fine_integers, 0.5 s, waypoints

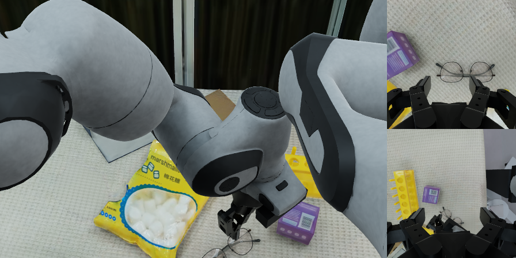R 337 -258 322, 0 0 -100, -100 2 0, 85. L 364 -117 96, 1 0 -100, -75 66 -1, 60. Camera -177 -109 973, 65 11 -75, 17 -98 0
33670,-25830,32173,21952,-22470,3,8492,36403,-11720,9591,-12974,28532,-55,5959

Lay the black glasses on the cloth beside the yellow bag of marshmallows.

33671,-25830,32174,21952,-22470,4,8494,36173,-11661,12151,-13032,28608,8,5956
